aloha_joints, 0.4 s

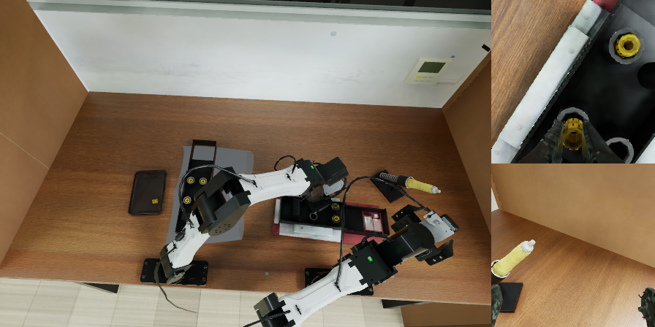R joints -61 11 22 -23 -1 0, 114 -443 247, 49 -85 -21, -86 -50 1, 93. L joints -62 122 99 -46 0 0, 237 -187 97, 17 -32 -93, -88 -48 0, 15. Camera -145 38 925, 52 1 -85, 5 -100 2
[-1.083, 2.134, 1.723, -0.797, -0.001, -0.005, 0.15, -1.066, 0.194, 0.377, -0.403, -0.015, -0.004, 0.99]

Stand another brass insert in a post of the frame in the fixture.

[-1.084, 2.181, 1.717, -0.782, -0.011, -0.004, 0.00, -1.066, 0.194, 0.377, -0.403, -0.015, -0.004, 1.00]
